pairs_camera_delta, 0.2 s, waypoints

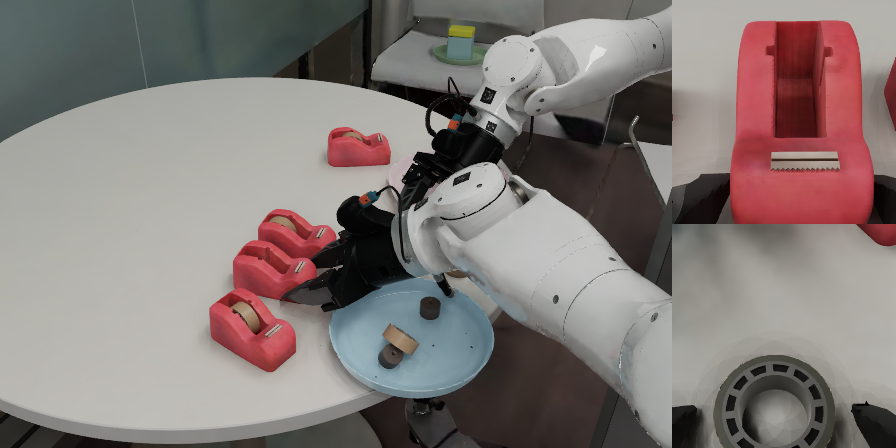R 114 16 950, -53 84 6, -63 -44 64, 58. L -47 70 860, -79 30 53, 32 -54 78, 50. Camera 562, 0 -82 -57

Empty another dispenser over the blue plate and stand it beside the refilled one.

R: position x=+0 y=+0 z=+0 rotation rx=+0.1 ry=+0.0 rz=+0.0 grip=-4 | L: grip=-36
